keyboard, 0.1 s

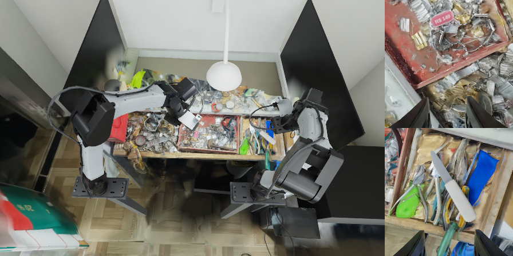R 357 749 412, -9 93 36, 97 1 22, 41. L -39 784 460, 16 97 16, -53 22 -82, 30. Camera 857, 1 88 47, 100 -1 0

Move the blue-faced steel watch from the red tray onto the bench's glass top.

L> d6 f7 e2 j1 x1
